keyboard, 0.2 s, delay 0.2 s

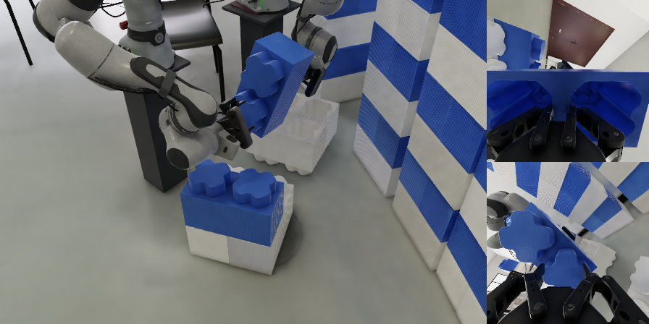R -19 878 1210, 53 20 82, 30 86 -41, 82. L 87 879 1398, -56 -22 -80, 34 -94 2, 27. Camera 1353, -2 67 75, 100 4 0

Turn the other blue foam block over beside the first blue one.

R> d8 f3 w11 L> x27
